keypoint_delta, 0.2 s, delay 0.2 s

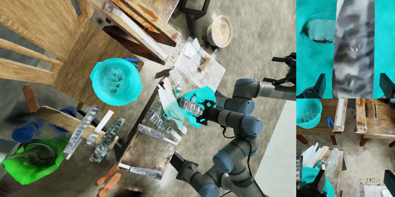R 652 284 46, -42 87 24, 47 -2 88, 88. L 576 575 -180, -1 100 0, -43 -1 -90, 80. Camera 722, 40 91 -14, 92 -40 0

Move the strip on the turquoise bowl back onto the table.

L499504500520500536484499464
